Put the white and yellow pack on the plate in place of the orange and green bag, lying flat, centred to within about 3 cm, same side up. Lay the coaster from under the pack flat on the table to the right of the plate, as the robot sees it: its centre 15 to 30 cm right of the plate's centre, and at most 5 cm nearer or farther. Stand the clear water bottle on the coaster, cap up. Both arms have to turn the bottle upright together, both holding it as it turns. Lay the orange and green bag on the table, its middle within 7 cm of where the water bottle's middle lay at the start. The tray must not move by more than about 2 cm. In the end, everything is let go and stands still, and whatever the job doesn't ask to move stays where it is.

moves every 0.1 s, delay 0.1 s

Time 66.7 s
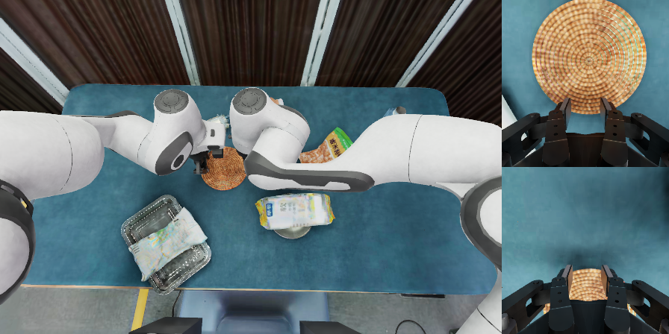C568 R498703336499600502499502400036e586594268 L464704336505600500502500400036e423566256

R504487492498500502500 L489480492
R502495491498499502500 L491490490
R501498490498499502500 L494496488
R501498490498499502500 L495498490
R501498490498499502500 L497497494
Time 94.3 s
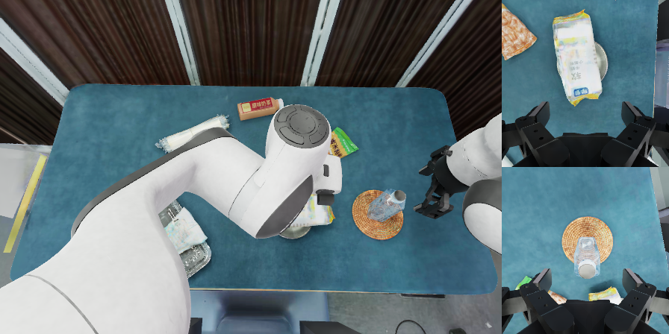C568 R595656297500600500465500406085e616567181 L518661294503600499491499400085e449545212

hold
hold
hold
hold
hold
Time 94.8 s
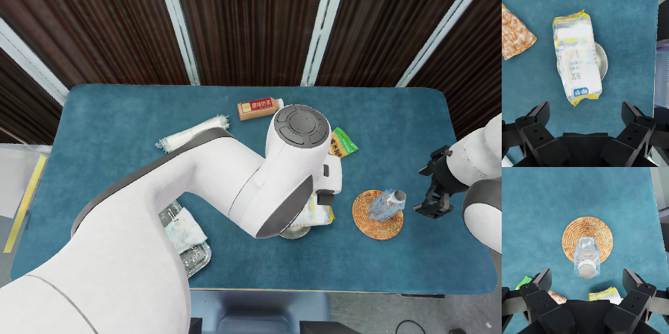C568 R595656297500600500465500406085e616567181 L518661294503600499491499400085e449545212

hold
hold
hold
hold
hold
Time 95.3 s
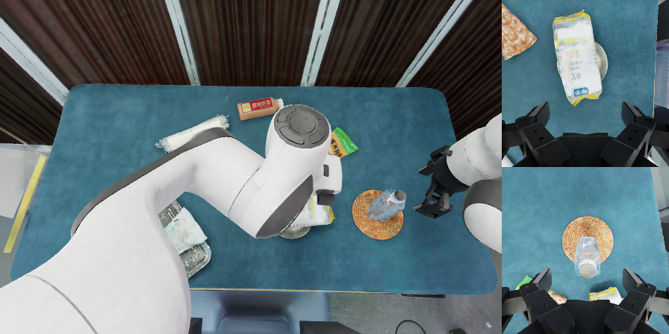C568 R595656297500600500465500406085e616567181 L518661294503600499491499400085e449545212

done
